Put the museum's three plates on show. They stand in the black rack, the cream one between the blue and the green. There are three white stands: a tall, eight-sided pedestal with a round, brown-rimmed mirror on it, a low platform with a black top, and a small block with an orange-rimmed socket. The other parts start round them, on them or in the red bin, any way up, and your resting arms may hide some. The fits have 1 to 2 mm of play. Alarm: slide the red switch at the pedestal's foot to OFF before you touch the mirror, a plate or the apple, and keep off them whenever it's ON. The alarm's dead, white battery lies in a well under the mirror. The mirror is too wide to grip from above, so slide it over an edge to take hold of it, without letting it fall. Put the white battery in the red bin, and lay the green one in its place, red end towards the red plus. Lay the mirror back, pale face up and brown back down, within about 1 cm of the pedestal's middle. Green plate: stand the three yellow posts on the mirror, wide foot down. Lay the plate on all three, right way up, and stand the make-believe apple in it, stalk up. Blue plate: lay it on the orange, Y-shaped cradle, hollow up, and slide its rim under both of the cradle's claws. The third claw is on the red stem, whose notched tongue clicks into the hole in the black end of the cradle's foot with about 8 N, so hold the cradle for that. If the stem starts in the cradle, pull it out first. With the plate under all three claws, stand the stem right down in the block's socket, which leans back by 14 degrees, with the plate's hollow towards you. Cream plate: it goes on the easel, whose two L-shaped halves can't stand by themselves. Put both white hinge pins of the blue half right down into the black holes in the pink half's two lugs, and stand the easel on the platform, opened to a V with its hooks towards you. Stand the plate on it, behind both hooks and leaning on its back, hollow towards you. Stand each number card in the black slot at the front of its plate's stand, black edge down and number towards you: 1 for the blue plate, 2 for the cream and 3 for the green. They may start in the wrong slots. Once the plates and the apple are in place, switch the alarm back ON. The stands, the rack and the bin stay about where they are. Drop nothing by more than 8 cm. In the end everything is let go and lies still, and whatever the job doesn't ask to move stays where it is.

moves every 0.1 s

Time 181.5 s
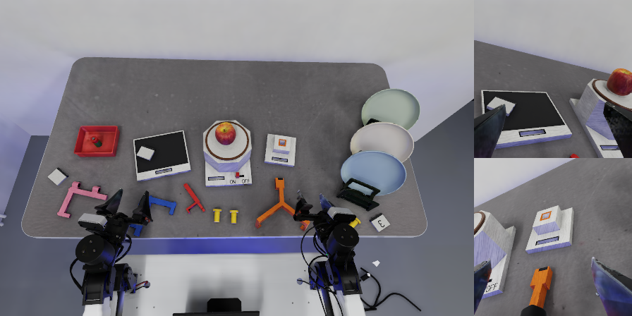C567 R556705310482533593588548500086 L432690303523509597594471480086

R486504505496497496460
R473508509493495493460
R460509516490493488460
R453508521489493486460
R447509523488492485460
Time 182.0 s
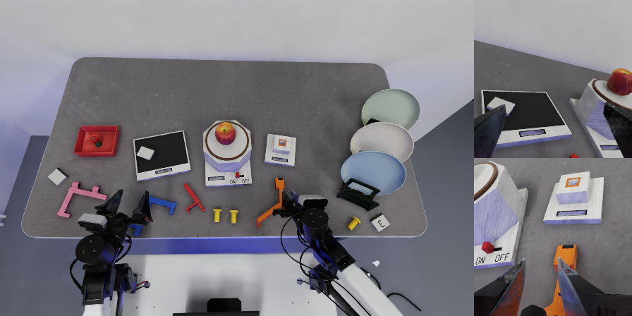C567 R537712312475553582594532508018 L432690303523509597594471480086

R446510523488492485473
R445512522487491484492
R445513522487490484500
R446515520486490484500
R447517519485490483500
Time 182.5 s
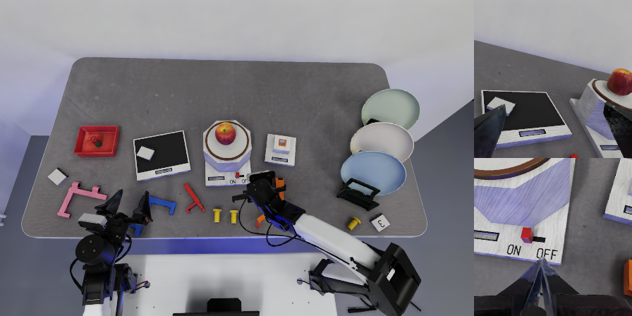C567 R510719320479574564597511520000 L432690303523509597594471480086

R458515514487491485500
R469514509490492488500
R486509504494496492500
R496505501497499496500
R502503500
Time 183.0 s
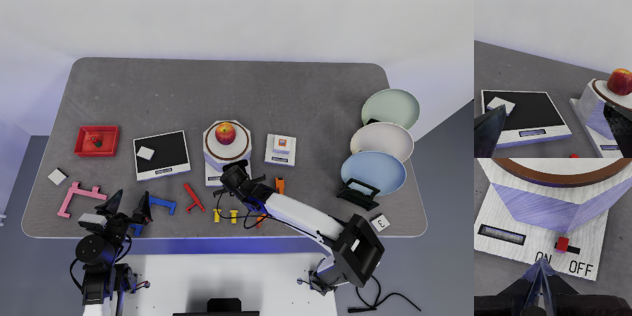C567 R500722323484583554596501527000 L432690303523509597594471480086

R501502500
R501502501
R501502501
hold
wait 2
R499509508
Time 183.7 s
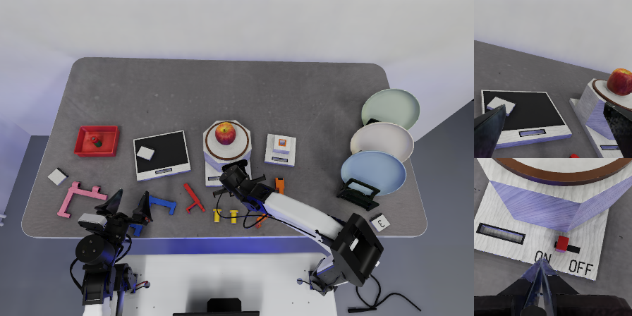C567 R500723323485583553596500527000 L432690303523509597594471480086

R496519515
R494525520
R493523521
R500513514
R508504507
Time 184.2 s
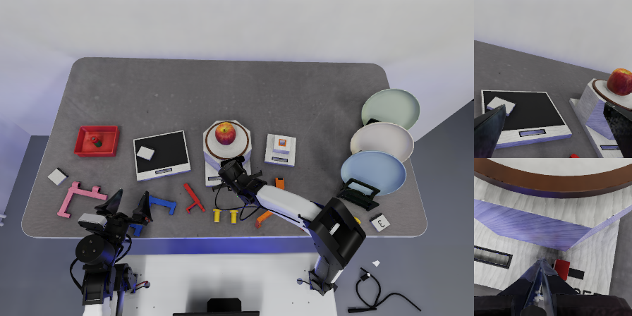C567 R500732330486583553596500526000 L432690303523509597594471480086

R513501501
R517501500
R514502500
R508502500
R504502500
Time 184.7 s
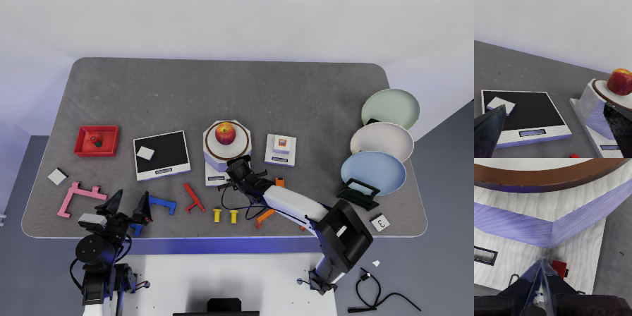C567 R503732330484583553596501527000 L432690303523509597594471480086

R504502500
R504502500
R504502500
R502501500
hold
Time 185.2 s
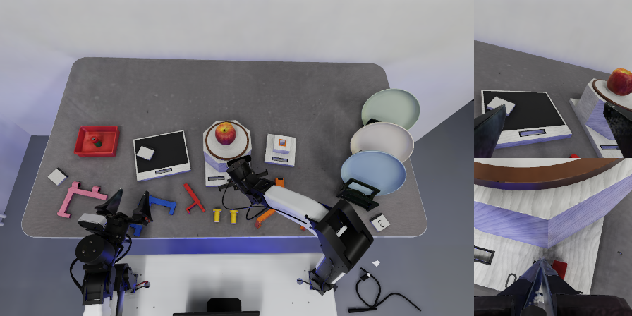C567 R504732330484583553596501528000 L432690303523509597594471480086

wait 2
R498498498
R495495496
R497481487
R499466481501500501500
R494451490503496502500
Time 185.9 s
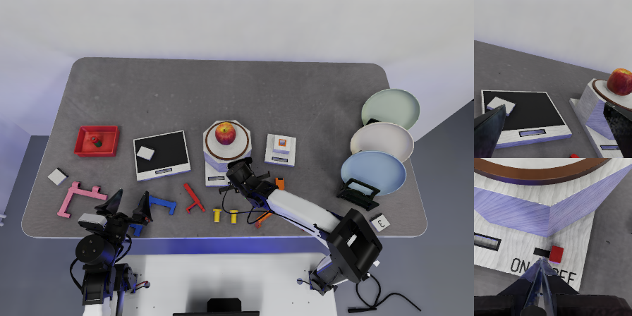C567 R505725326486583555596498527000 L432690303523509597594471480086

R491445503503493501500
R487445520502491501500
R485448529501489502500
R485456536500488503500
R485461538499487504500
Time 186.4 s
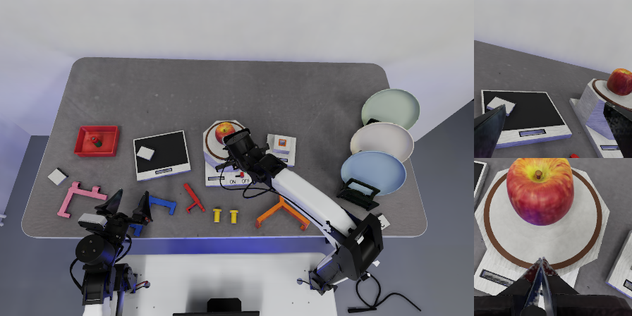C567 R501701340478580557593498538000 L432690303523509597594471480086

R487470531500488503500
R489478523502489502500
R491488509502492502500
R491494502501495502500
R492496499500496502500
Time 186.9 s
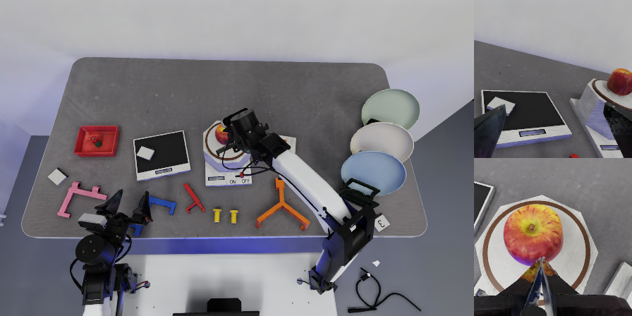C567 R500694348474579556589497545000 L432690303523509597594471480086

R492496499500497503500
R492497499500497503500
R492497499500498503500
R494497500
R496498500
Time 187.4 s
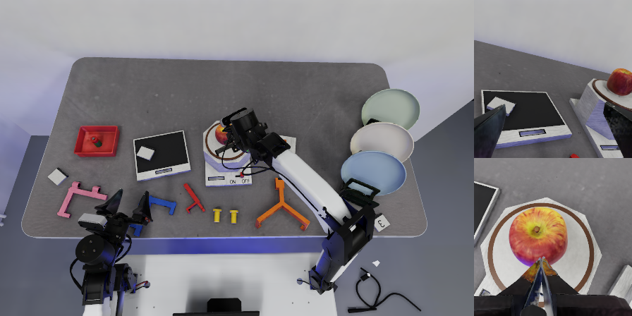C567 R499694348471578555588499547000 L432690303523509597594471480086

R497499500
R498499500
hold
hold
hold
R500500500500500500540
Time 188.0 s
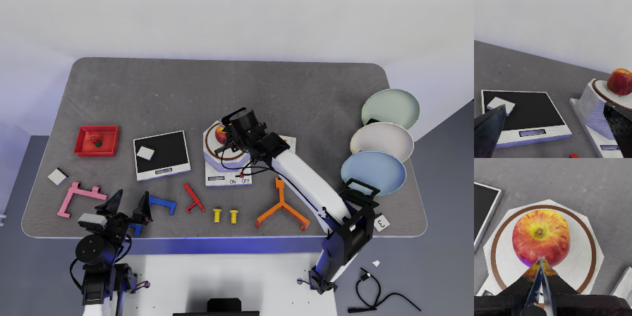C567 R498693348471578555588499548005 L432690303523509597594471480086

R500500500500500500540
R500500500500500500540
R500500500500500500540
R500500500500500500540
R500500500500500500529
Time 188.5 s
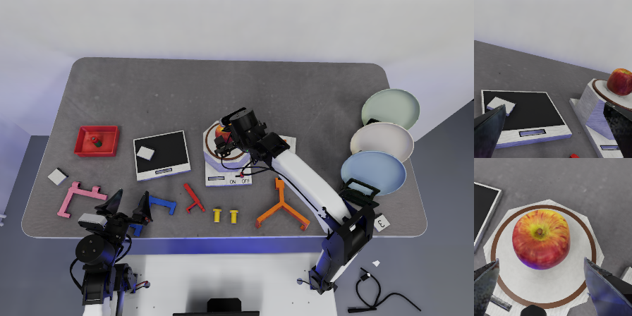C567 R498693348471578555588499548077 L432690303523509597594471480086

R500500500500500500513
hold
hold
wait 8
R496509507
R491518514
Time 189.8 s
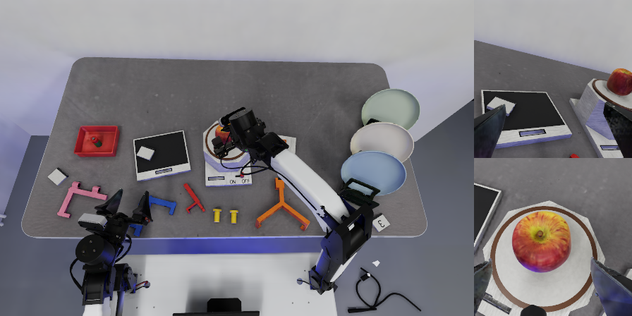C567 R497695349471578555588499548085 L432690303523509597594471480086

R489524518
R490523518
R491518517
R493516516
R496509510
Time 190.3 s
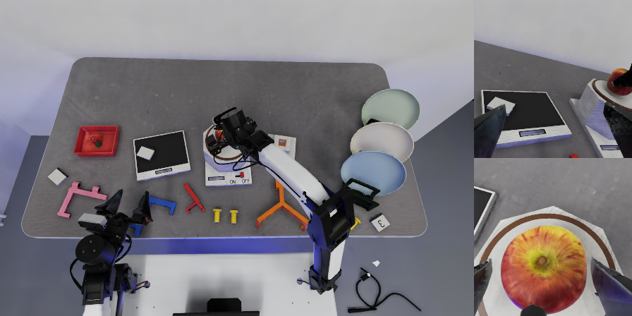C567 R492705356471578555588500547085 L432690303523509597594471480086

R499503504
hold
hold
R501500501500500501460
R501500501500500501460
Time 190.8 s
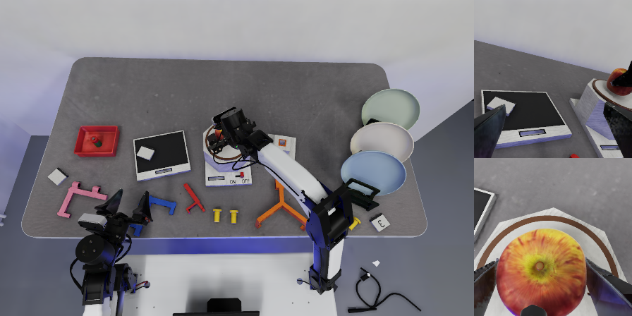C567 R492706357470578555588500548070 L432690303523509597594471480086

R501500500500500500460
R501500500500500500460
R501500500500500500460
R501500500500500500460
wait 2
R500490499
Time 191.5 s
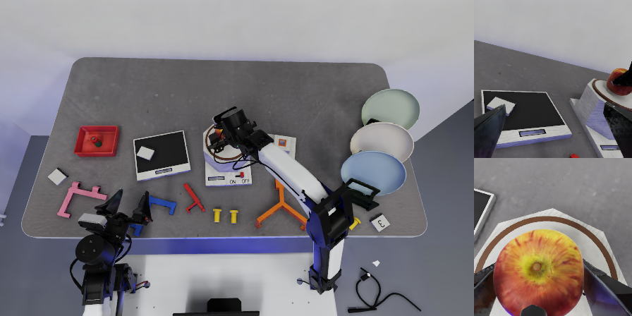C567 R492706357470578555588500547065 L432690303523509597594471480086

R500479499
R501472500
R501472499
R501485499
R501495499
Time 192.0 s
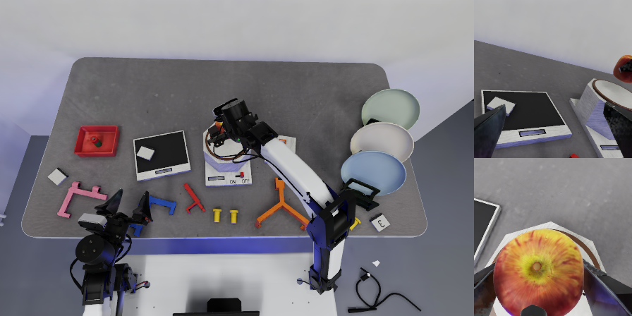C567 R492696357470578555588501547065 L432690303523509597594471480086

hold
hold
hold
hold
hold
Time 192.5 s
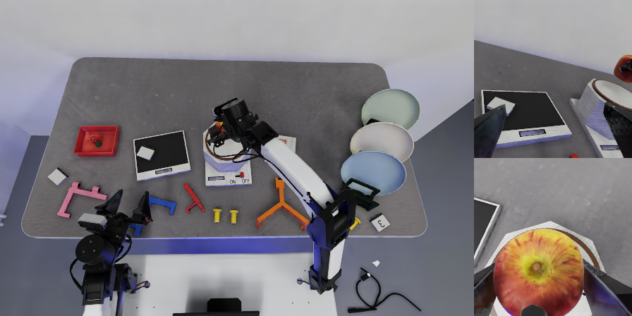C567 R492696357470578555588501547065 L432690303523509597594471480086

hold
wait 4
R518503503500506499490
R536506507500512498490
R559509512501519497490
R570509515501524497490
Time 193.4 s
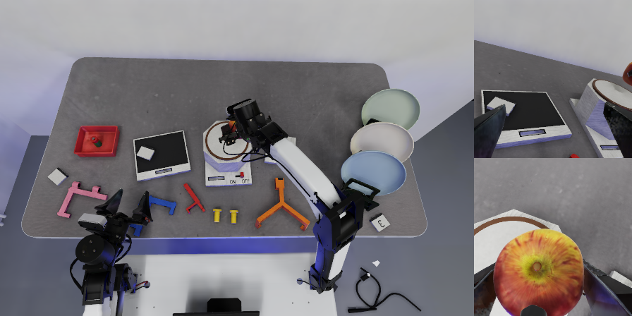C567 R506699360481579558594498534065 L432690303523509597594471480086

R574509514501525498490
R574510512501525498490
R574511508502525499490
R574512506502524500490
R574514504502524501490
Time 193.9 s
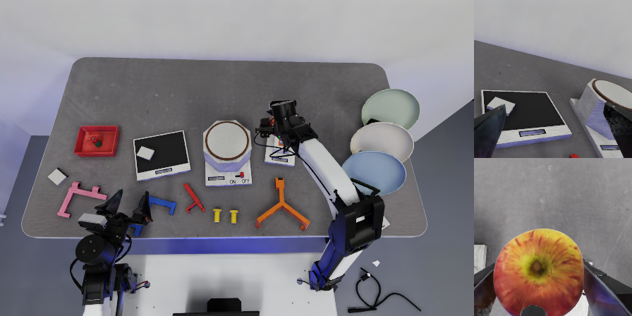C567 R540705367507579561600495495065 L432690303523509597594471480086

R573516504502523502490
R571521504502523502490
R569525505502523502490
R566530507503524502490
R564534506502523502490
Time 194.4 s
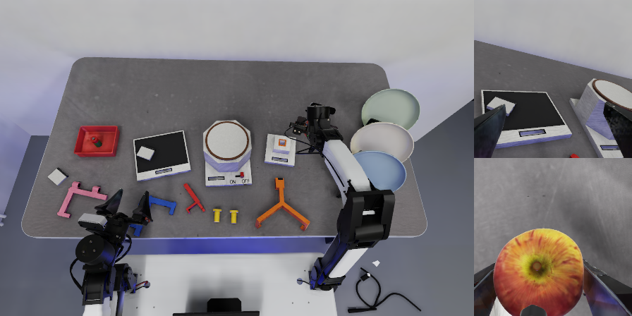C567 R572717372526578556592499460065 L432690303523509597594471480086

R547535505502517501490
R532536503502512501490
R513532502501506500490
R505526501501503500490
R503513500
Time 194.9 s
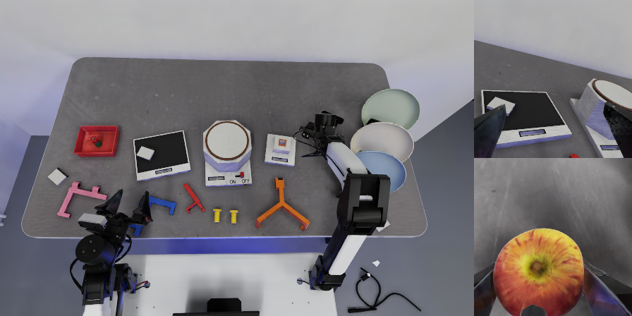C567 R582731374532578553585500448065 L432690303523509597594471480086

R502505499
R502501499
R502502498
R502502498
R502502498
R502501498
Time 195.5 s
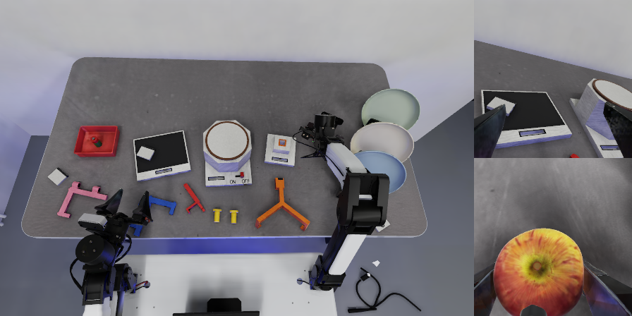C567 R582731375533578554585500448065 L432690303523509597594471480086

R501501499
hold
hold
hold
R500500500500500500520 L489505510497499502460
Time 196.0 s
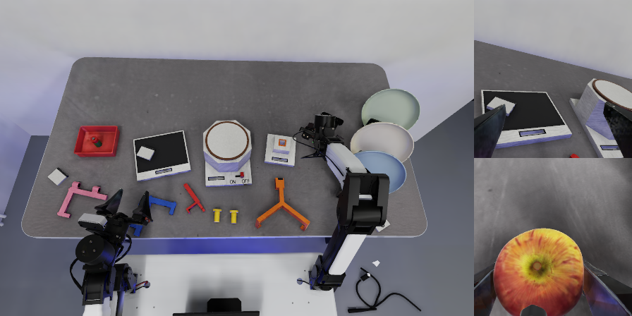C567 R583732374533578553585500447066 L431690304523511597594470481079

R500500500500500500520 L479511519494499504460
R500500500500500500517 L468515530493500508469
L463514536493501510488
R494489490 L458513540493501512500
R489477482 L457512542493501513500
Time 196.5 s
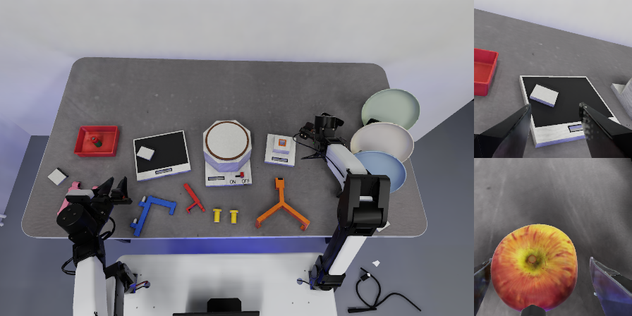C567 R582730372534578553585500447084 L413700318518531593597476490042

R490456477501501498500 L456515542492500513500
R493445477501503497500 L455518542491499513500
R500445464501501496500 L454520541490499513500
R504448454502499497500 L453521541489498512500
R505455443502495498500 L454523539488498511500
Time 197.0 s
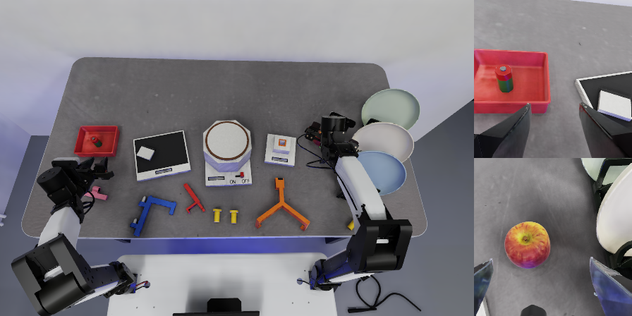C567 R581705357537573557584500446084 L391708338509549587599491494042

R504462437501492499500 L454525538487498511500
R502466435500489500500 L462522530489498509500
R500466436500489501500 L471518522491499507500
R501475433500489501500 L485512510495500503500
R502484430499490500500 L494507503497500501500
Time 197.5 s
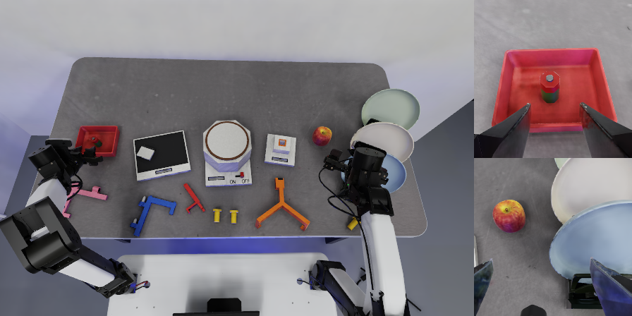C567 R586688326530570564590502456084 L378715349502560580600501497042

R502499442498492500500 L499504500
R501510455497493500500 L499504500
R498511476497495500500 L499504500
R496503491499496500500 L499504500
R496499499 L500502500
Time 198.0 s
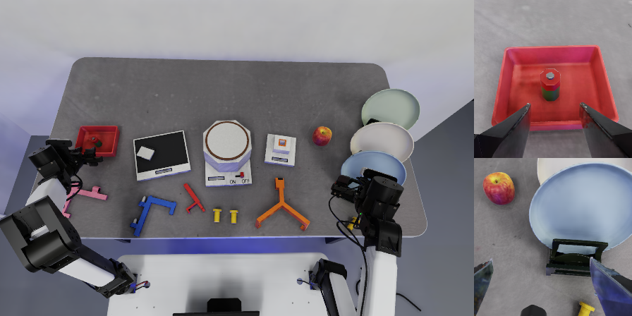C567 R588689311527572564592500461084 L377716349502561579600501497042

R496499500
R497499500
R497499499
R497499499
hold
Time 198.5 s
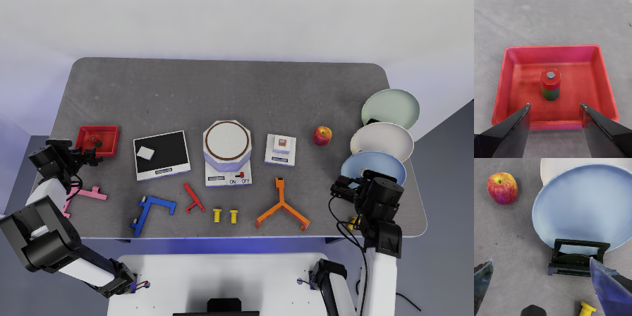C567 R587689311526572565592501462084 L377716349502561579600501497042

hold
hold
L499507510
L497514521
L497518526
L498516526
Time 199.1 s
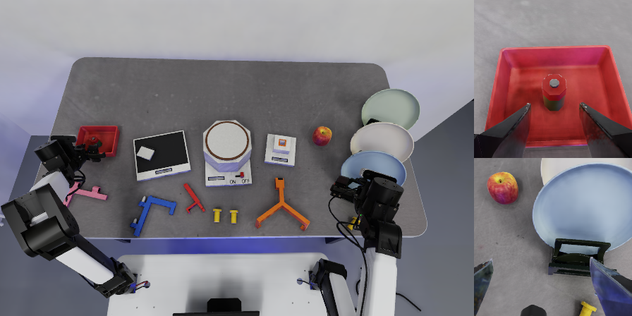C567 R587689311526572565593501462084 L377722356503562578600501496042

L499514523
L499512521
L499507513
L499502505
L499499501
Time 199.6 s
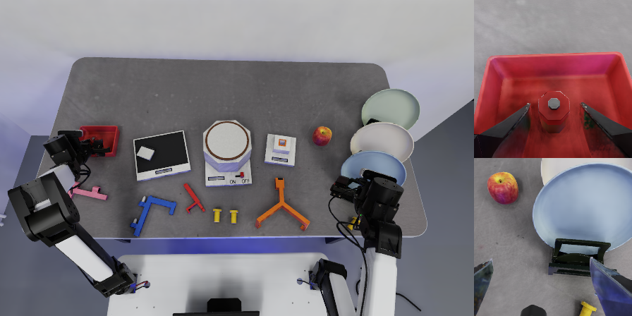C567 R587689311526572565593501462084 L377726363502562579600501496042

L499498501
hold
hold
L499499501501499500460
L499499500501499500460
L500500500500500500472
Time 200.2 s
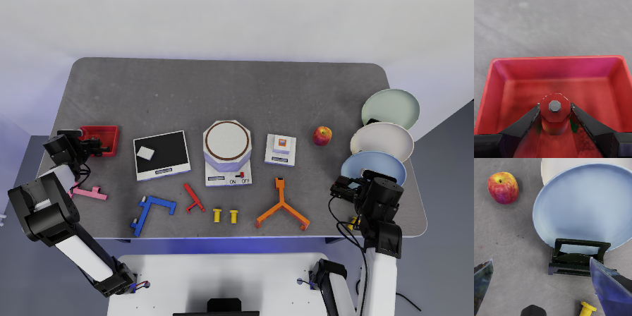C567 R587689311526572565593501462084 L376726363502561579600501497023

L500501499500500500477
L500501499500500500477
L500500500500500500477
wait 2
L500487499
L500474499
L500465500
L500464501
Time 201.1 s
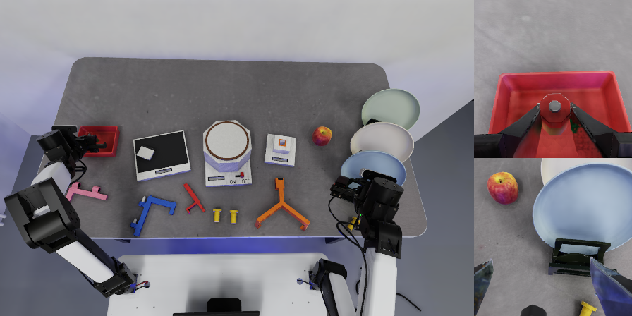C567 R587689311526572565593501462084 L376717363501561579600501497023

L501480500
L500492499
hold
L500497500
L500497501
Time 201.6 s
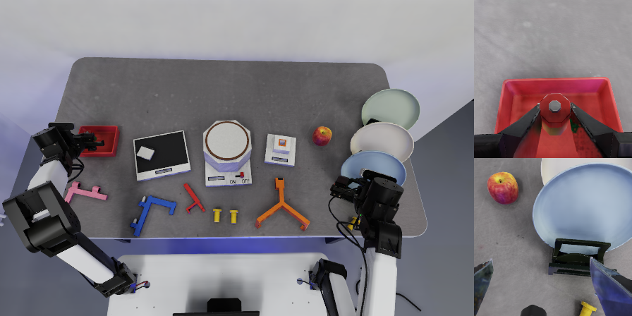C567 R587689311526572565593501462084 L376714362502562579600501497023

L500497501
L500497501
L500497501
L500498501
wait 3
L505498494493506506490
L510496487486512512490
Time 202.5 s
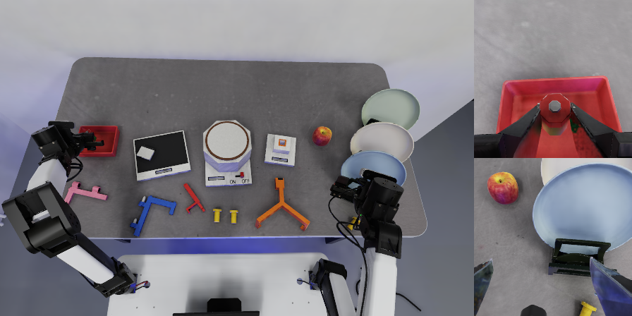C567 R587689311526572565593501462084 L377712362502565576600505493023

L516496479478518519490
L519500473472522522490
L520504468469523524490
L519506465469522525490
L517507464469522525490
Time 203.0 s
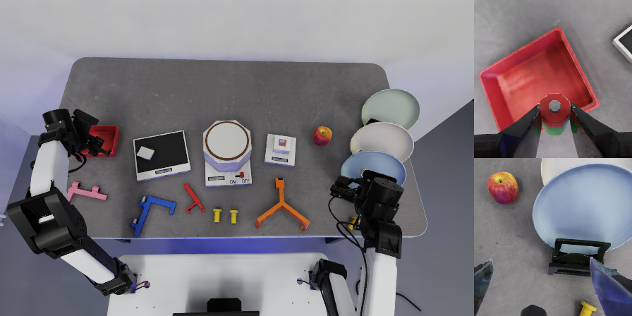C567 R587689311526572565593501462084 L386709352496590544585526454023

L515507465469521526490
L515509466469521526490
L515513465469520526490
L516517467468520525490
L515518469468520524490
